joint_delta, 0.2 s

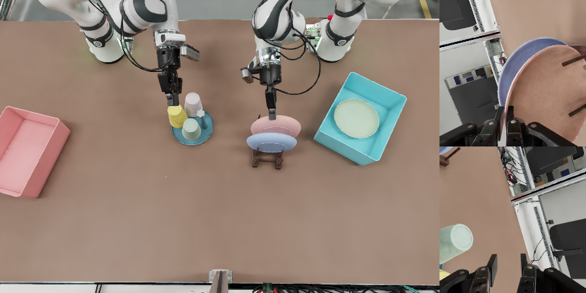R joints 20 -8 34 -146 -103 137 65, 422 -153 252, 90 7 -43, 44 -26 86, 32. L joints -23 4 -33 -145 106 123 -39, 451 192 205, 92 6 -38, -38 27 -89, 5. Camera 866 22 1032, -34 -2 -94, -1 100 -2

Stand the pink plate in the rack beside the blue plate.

R500500500500500500500499 L504528502520512499495495
